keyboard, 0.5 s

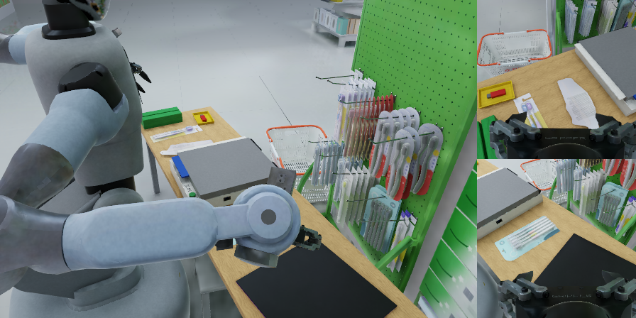R 103 542 538, 22 75 63, 94 0 -33, 103. L -366 533 1360, 67 74 -1, -2 1 -100, 103. Camera 1229, 0 54 84, 100 0 0

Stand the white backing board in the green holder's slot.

R> a1 f3 s6 k1 q1 j1 L> a34 f8 w7 e2 j5
